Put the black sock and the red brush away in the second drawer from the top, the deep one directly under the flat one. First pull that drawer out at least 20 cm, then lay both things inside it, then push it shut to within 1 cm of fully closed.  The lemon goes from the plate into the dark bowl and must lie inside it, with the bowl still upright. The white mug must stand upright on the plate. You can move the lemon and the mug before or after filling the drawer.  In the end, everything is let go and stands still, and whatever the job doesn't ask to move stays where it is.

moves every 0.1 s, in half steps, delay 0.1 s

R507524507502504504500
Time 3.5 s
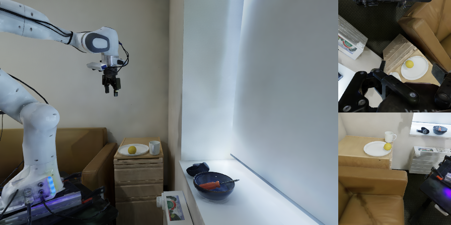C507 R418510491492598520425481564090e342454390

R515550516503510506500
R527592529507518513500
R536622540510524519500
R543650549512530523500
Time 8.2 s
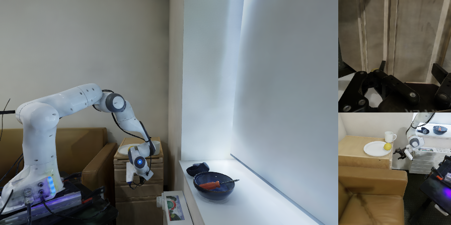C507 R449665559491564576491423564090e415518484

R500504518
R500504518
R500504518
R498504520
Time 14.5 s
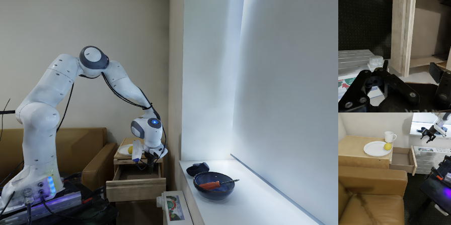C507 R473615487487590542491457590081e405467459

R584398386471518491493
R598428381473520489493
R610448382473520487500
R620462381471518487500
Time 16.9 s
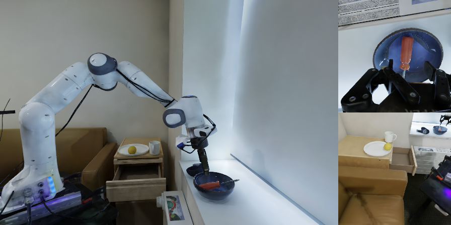C507 R543593430524597498508500600064e423481454

hold
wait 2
R504512502500502500500
R510528503500504500500
R516550502500506500500
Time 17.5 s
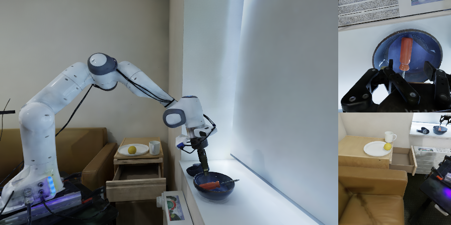C507 R543593430523597498508500600064e424481454

R522568498500508500500
R529580495500506498500
R533586493
R537576496499502494500
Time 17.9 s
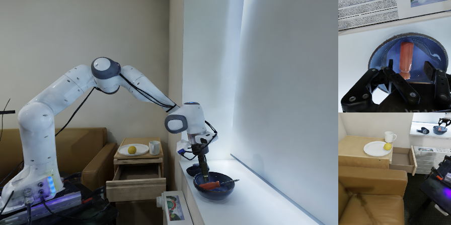C507 R544602431521598498511500599064e427486453

R537566496499502492500
R532548499501502492500
R528532501501502492500
R524516500501502490500
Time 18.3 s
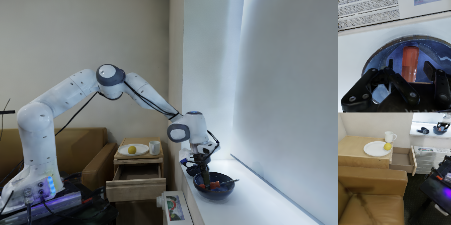C507 R546612430520598497511501599064e431493453

R522508500501502490500
R518504500501502492500
R516502500501502492500
R514502499501502492500
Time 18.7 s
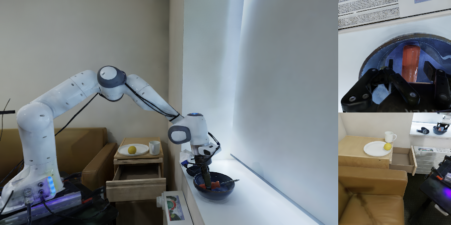C507 R547613430520598497510501599064e432494453

R514502499501502492500
R510504499501502494500
R506504501
R504502500
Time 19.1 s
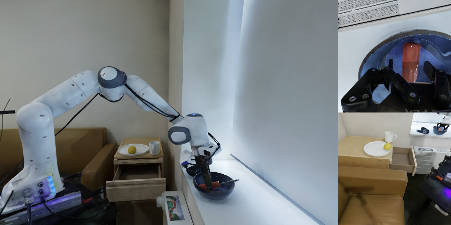C507 R548613430523597497512500599064e432495453

hold
hold
hold
hold
hold
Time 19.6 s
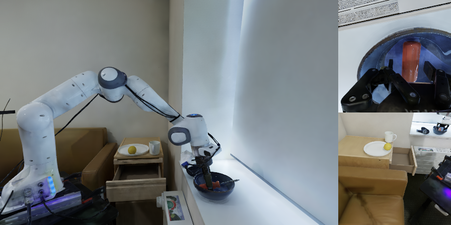C507 R549614430524597497513500599064e433496453

hold
R498498500500500500460
R498498500500500500460
R498498500500500500460
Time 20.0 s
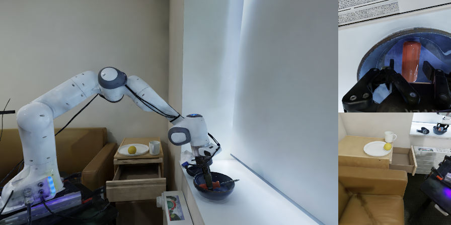C507 R549614430524597497512500599056e433496453

R498498500500500500460
R498498500500500500460
R498498500500500500469
R496500500500500500470
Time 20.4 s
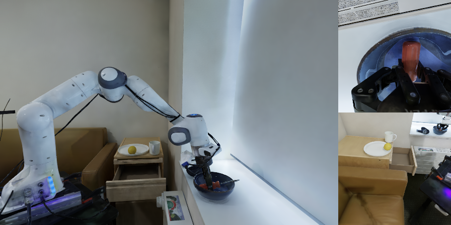C507 R549614430524597497512500599030e433495453

R496500500500500500470
R496500500500500500470
hold
hold
hold
hold
hold
hold
R496500498
R496500500
R496500500
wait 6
R500480500500498502490
R500460500500496502490
R498418502502492504490
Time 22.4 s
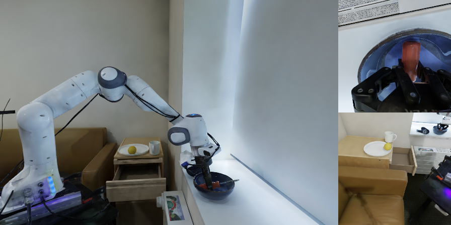C507 R549613430524597497512500599030e432494453

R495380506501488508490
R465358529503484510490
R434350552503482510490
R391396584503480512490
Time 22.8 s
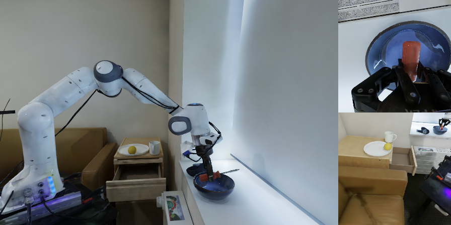C507 R548599431523597499506500600029e428487453

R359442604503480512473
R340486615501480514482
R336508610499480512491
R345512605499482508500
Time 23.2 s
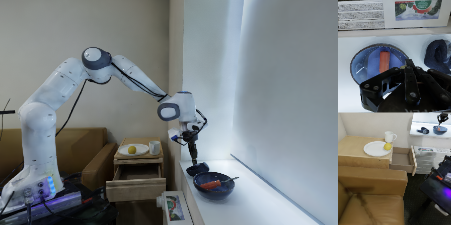C507 R529590448516599504495497600001e415473455

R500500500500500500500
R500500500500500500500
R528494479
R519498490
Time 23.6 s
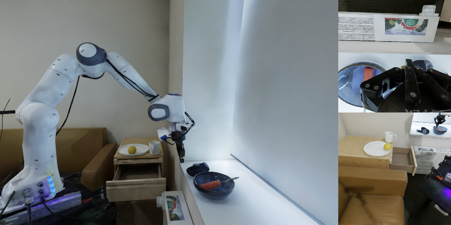C507 R518593456513599505490496599000e408468456

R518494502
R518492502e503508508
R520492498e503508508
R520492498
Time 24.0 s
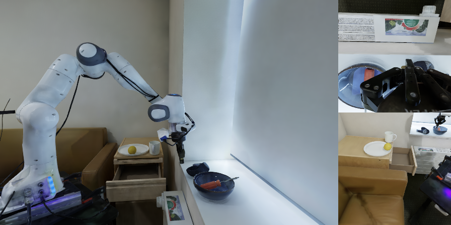C507 R518593456512599506490496599000e409468456

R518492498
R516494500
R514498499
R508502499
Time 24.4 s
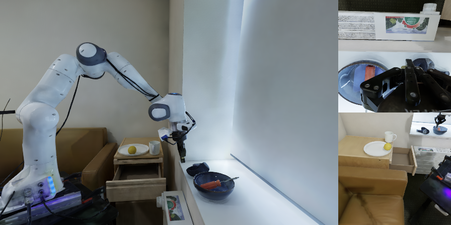C507 R519592455514599505490496599000e409468456

R504504498
R500504500
hold
hold
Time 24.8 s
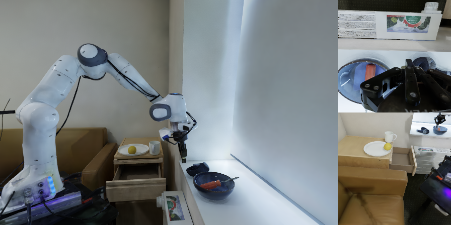C507 R520592455514599504490497599000e410469457

hold
hold
hold
R518500482500504498540
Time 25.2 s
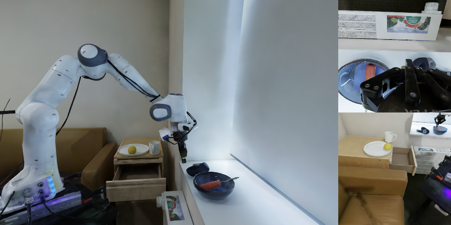C507 R520592455513599504490497599000e410469457

R538500462500506496540
R573502431499512492540
R600504406499514488540
R613508397499516486540
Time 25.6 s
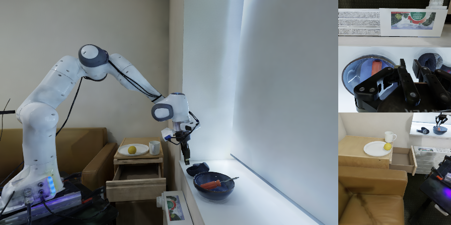C507 R525591449516599503493498600027e412471456

R615512399499514486530
R596514425499510488521
R577514449501506490512
R552514479503502494500
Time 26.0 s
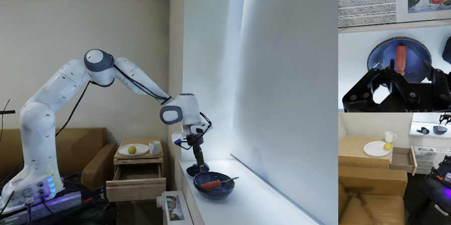C507 R539591433521598499502501600061e420477453

R532512497
R520508504
R513506507
R510504505
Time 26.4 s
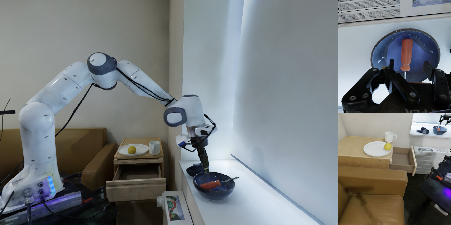C507 R544592431523597498503502600062e423480453

R508504503
R506504501
R504504498
hold
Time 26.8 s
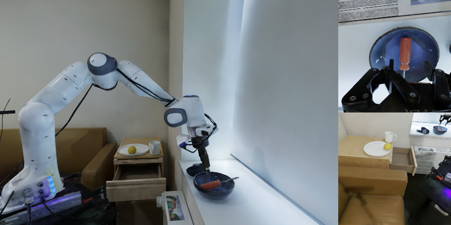C507 R544593432523597500503500600062e424480452

hold
hold
hold
hold
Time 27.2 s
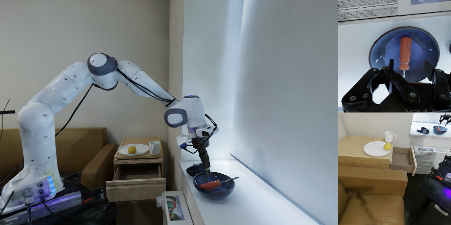C507 R545593432523597501502499600062e424481452

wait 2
R504514500
R508528501498500500500
R514550501496498498500
R520568500
R526578497
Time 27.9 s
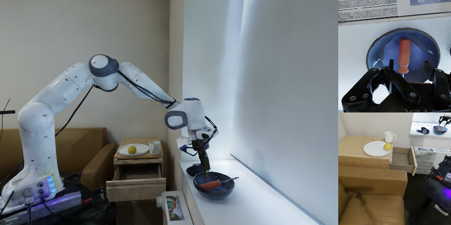C507 R545597433522597501502499600062e426483452

R531582493
R531572491
R531560493
R529540495
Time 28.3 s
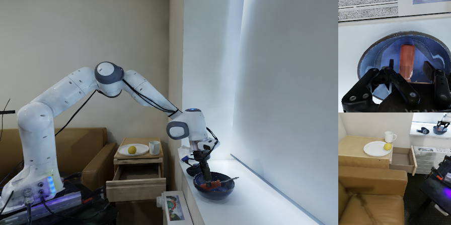C507 R546609432522598500501500600062e430490452

R524524496
R520510498
R516502500
R512498499
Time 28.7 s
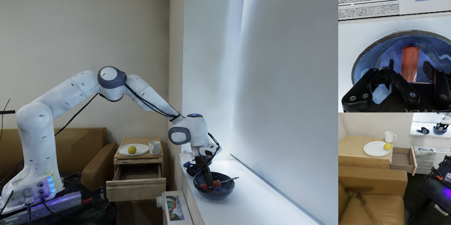C507 R548614432522598500501500600062e433495452

R510496499
R510496497
R506498497
R504500498
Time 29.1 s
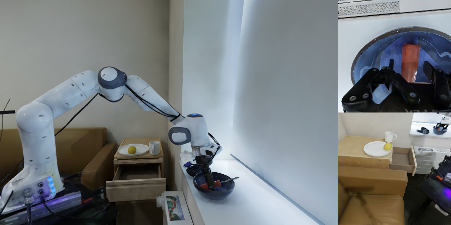C507 R549613432523597499501500600062e433495452

hold
hold
hold
hold
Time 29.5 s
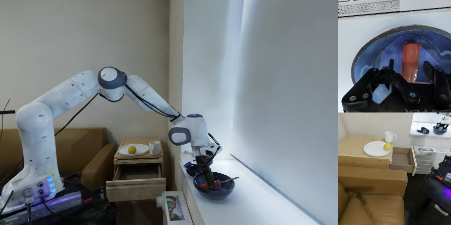C507 R550613432524597499501500600062e433495452

R500500500500500500460
R500500500500500500460
R500500500500500500460
R500500500500500500460
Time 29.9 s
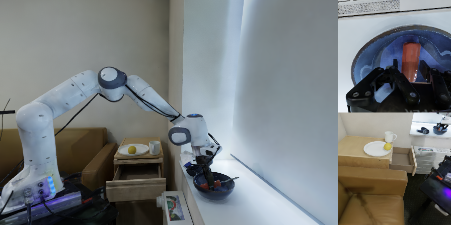C507 R550613432524597499501500600044e433495452

R500500500500500500462
R500500500500500500470
R500500500500500500470
R500500500500500500470
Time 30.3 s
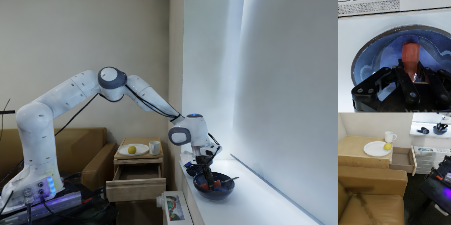C507 R550613432524597499501500600030e433495452

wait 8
R498480500500498502490
R498460500
R496418502502494504490
R490380503501490508490
R453354527501486512490
R418346552501484514490
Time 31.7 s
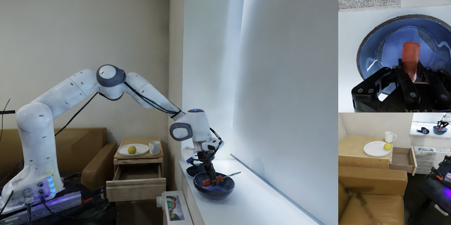C507 R552605432525597500499500600030e431491452

R369390583502484516490
R329442603502484518490
R304488609500486520490
R296510606500486518490
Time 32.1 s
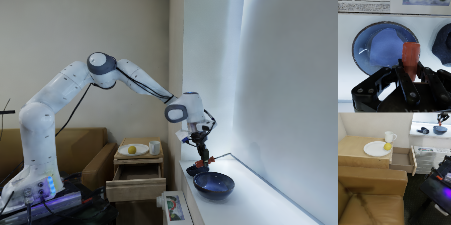C507 R542589445521598504489499599030e421478454

R301514601498488516490e394408495
R306512595499488514490
R310508595501490512490
R313506598501490510490
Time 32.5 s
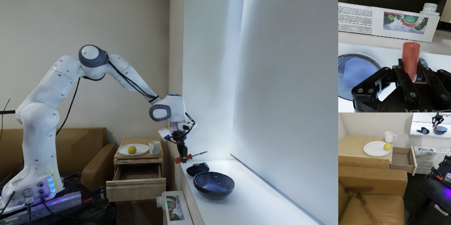C507 R517594463514599505480498598030e408469458

R313506600501490510490
R315506602501488512490
R317508600503488512490
R321508599503488510490
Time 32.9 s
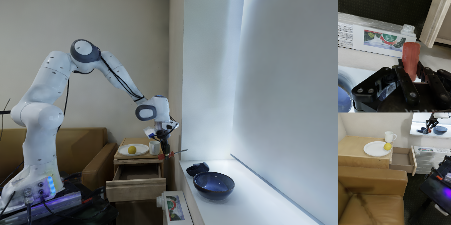C507 R494597481509599506472496596030e397462459

R324508595501490510490
R326508593501490510490
R328512593501490510490
R332516594499490510490
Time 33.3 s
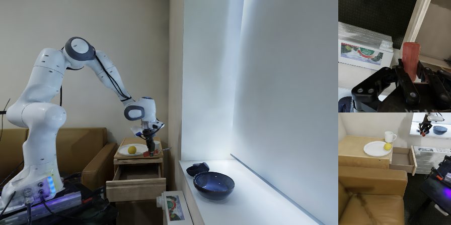C507 R470600499503600508464493593030e388458459

R338532590499490510490
R344548589499490508490
R361578581499492508490
R376604574499494508490e499548570
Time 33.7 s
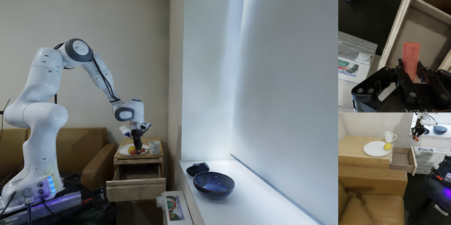C507 R447605516497600510457490590030e383459462

R405638561e517574594
R430662553
R462680542
R480692534
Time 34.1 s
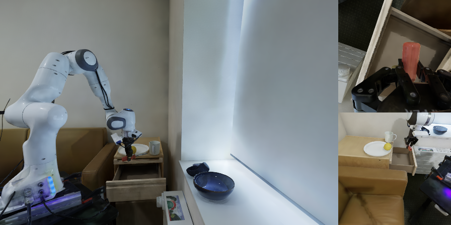C507 R430623527495599510455489589030e383468474

R497694528
R506694525
R510668523
R510646523
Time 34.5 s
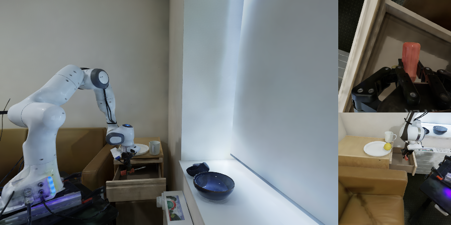C507 R427650530494600508455490589030e392488487

R508616523
R504596522
R502572520
R500556516
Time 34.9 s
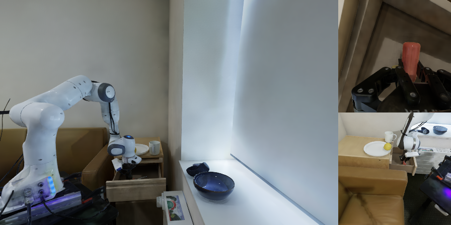C507 R428668531494600508455490589030e397504492

R501534512
R501516508
R501504506
R500500500
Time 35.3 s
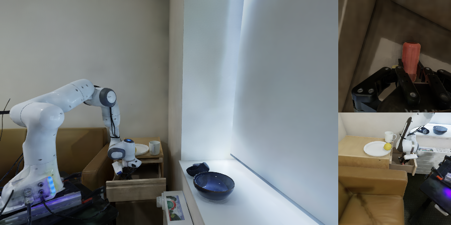C507 R428673533494600508456490589030e398510493

hold
hold
hold
hold
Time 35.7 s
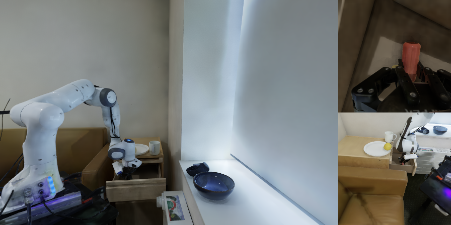C507 R428673533494599509456490589030e399510493

hold
hold
R498500498498500500526
R498500496498500500526
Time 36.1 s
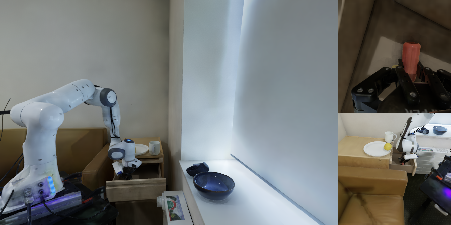C507 R428673533494599509455489589030e399510493

R498500496498500500526
R498500498498500500518
R498498498498500500509
hold
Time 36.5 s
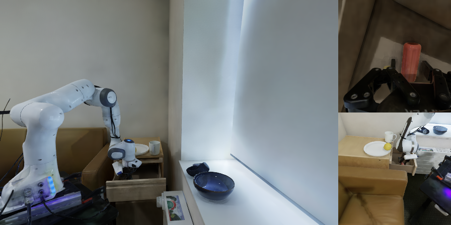C507 R428674533494599509455490589056e399510493

hold
hold
hold
hold
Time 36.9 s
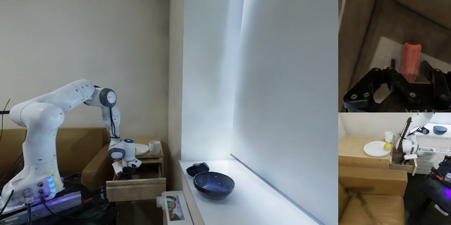C507 R428674533495600508455490589057e398510493

hold
hold
R498472496
R499444494
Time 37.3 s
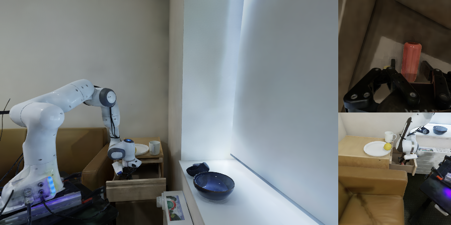C507 R428674533495600508455491589057e398509493

R501396492
R501354490
R497318486
R494298481
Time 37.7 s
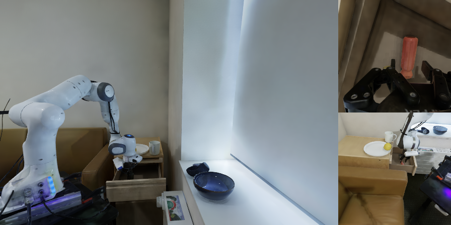C507 R431662533496600508456491589057e395500491

R486298480500482502500
R482308480498464500500
R477320486496448500510
R477330494494440497510
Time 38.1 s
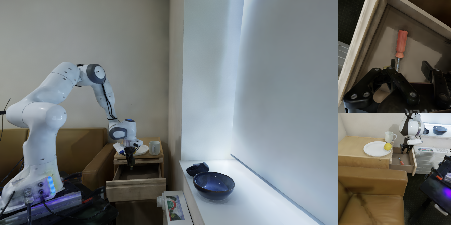C507 R432635533496600508447491584058e386479483

R476340516494434495512
R478348536496430496505
R481374570497428494510
R488396595497426494506
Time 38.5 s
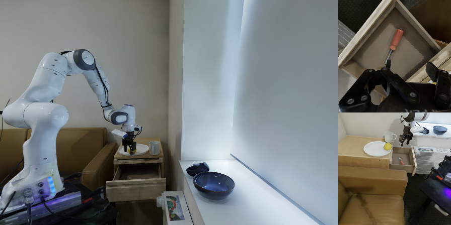C507 R428611538496600505424494565073e378465473

R496432624497426492509
R504462641497426492505
R509494648495428491508
R515520648495430491505
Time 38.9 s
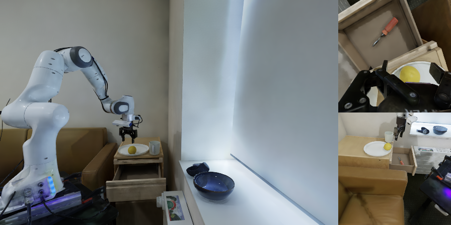C507 R424598554497600504407496536084e376464472

R519532627495440491505
R524536603495452493500
R525528569496468496500
R526516543498478496500
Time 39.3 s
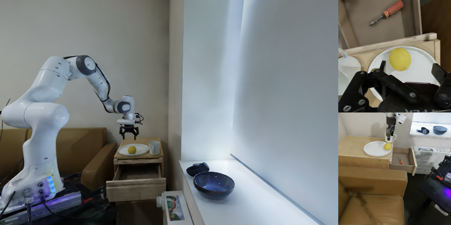C507 R423601570499600501401499511089e376472480

R526508525498484498500
R520502516498488498500e526514505
R519500514498490500500
R517500514500490500500
